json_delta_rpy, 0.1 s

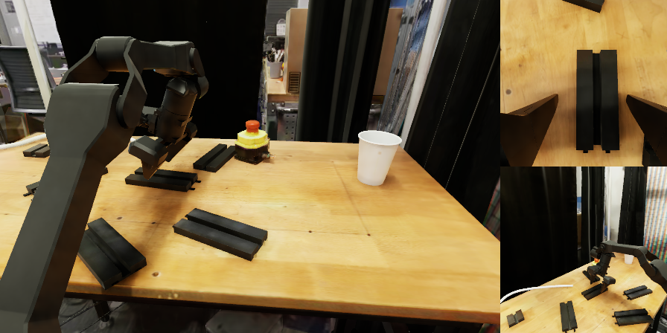R 466 110 47, 0 40 -91, 100 -1 -1, 86. Camera -53 -216 325, 88 20 -43, 22 -97 1

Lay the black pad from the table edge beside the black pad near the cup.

{"arm": {"position": {"x": 0.3, "y": -0.2, "z": -0.3}}}
